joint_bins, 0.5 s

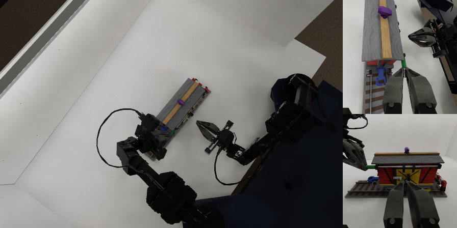R joints 86 40 35 -88 84 163, 222 17 112, 99 -5 -10, -5 -100 0, 0. L joints -4 21 26 -45 76 111, 285 129 131, -40 -66 -64, -91 17 39, 0. Camera 177 251 1280, 13 -17 -98, -80 -60 0

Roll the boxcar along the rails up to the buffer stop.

123 129 138 121 126 139 0 127 128 128 127 127 127 0
